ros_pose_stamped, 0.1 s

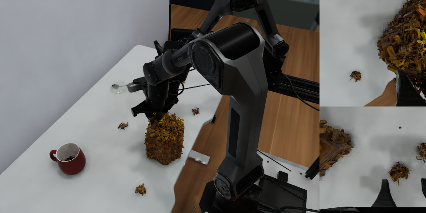R 334 -60 68, 18 14 -97, 59 -80 -1, 52. L 283 152 201, 8 -5 -100, -62 -78 -1, 20. Camera 39 618 780, 31 -64 -71, -90 -43 0
right_pose: {position: {x: 0.3342, y: -0.0601, z: 0.0683}, orientation: {x: -0.943, y: -0.311, z: -0.109, w: 0.039}}
right_gripper: {position: 0.0517}
left_pose: {position: {x: 0.2827, y: 0.1524, z: 0.2009}, orientation: {x: 0.943, y: -0.328, z: 0.048, w: 0.009}}
left_gripper: {position: 0.0202}

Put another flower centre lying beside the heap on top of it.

right_pose: {position: {x: 0.3386, y: -0.0613, z: 0.0684}, orientation: {x: -0.943, y: -0.309, z: -0.114, w: 0.041}}
right_gripper: {position: 0.0520}
left_pose: {position: {x: 0.2798, y: 0.1521, z: 0.1992}, orientation: {x: 0.942, y: -0.332, z: 0.046, w: 0.008}}
left_gripper: {position: 0.0031}
